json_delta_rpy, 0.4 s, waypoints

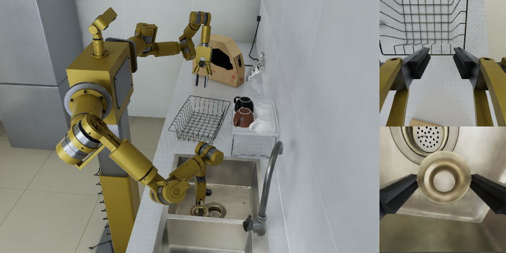R 395 -225 -140, -1 -2 -100, 18 -98 2, 85. L 344 472 167, -6 -21 -98, -98 21 1, 43. Camera 465 -1313 1093, -9 82 -56, 99 10 0

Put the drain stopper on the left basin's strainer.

{"right": {"position": {"x": 67.9, "y": 47.3, "z": -16.3}, "rotation": {"roll": 1.0, "pitch": -0.5, "yaw": 0.0}, "grip": 0.79}, "left": {"position": {"x": 0.0, "y": 0.1, "z": 0.0}, "grip": 0.49}}
